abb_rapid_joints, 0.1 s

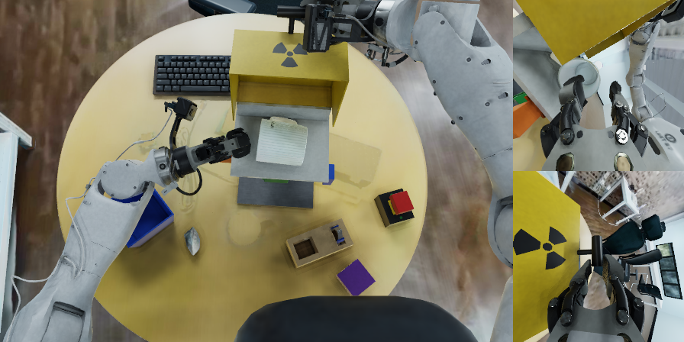R joints 16 -67 0 -44 -60 -47 -9, 689 -59 442, 50 74 -45, 71 -6 70, 20. L joints 49 -59 -52 -73 -38 -26 -51, 506 61 293, 27 -95 13, -36 3 93, 43. Camera 182 41 1030, 33 -1 -94, -2 -100 0
T_ROB_R: MoveAbsJ [16.3,-67.4,0.1,-44.4,-59.9,-47.0,-9.1], vmax, fine, tool0;
T_ROB_R: g_MoveTo 20.1;
T_ROB_L: MoveAbsJ [48.8,-58.5,-51.8,-73.1,-38.1,-25.9,-51.1], vmax, fine, tool0;
T_ROB_L: g_MoveTo 42.8;

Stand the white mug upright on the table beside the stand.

T_ROB_R: g_MoveTo 0.0;
T_ROB_L: MoveAbsJ [48.1,-60.4,-50.8,-73.2,-36.6,-25.1,-49.6], vmax, fine, tool0;
T_ROB_L: g_MoveTo 42.1;
